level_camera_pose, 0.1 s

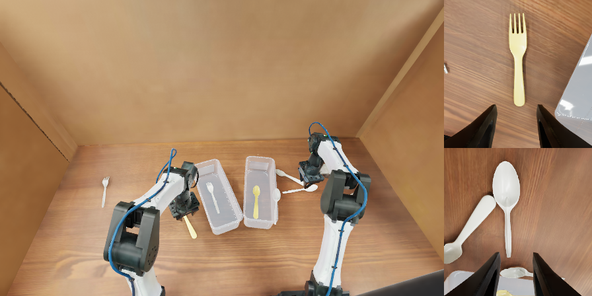R 369 803 504, -2 100 -6, 18 -5 -98, 33. L -132 805 355, -1 100 -6, 87 4 49, 42. Camera 891, 1 75 66, 100 -1 0
R592701376498600494518495402033 L467701339499600494587504549042

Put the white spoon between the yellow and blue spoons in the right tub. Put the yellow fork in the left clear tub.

R593698378500600498516498401034 L466699339500600498587501549042
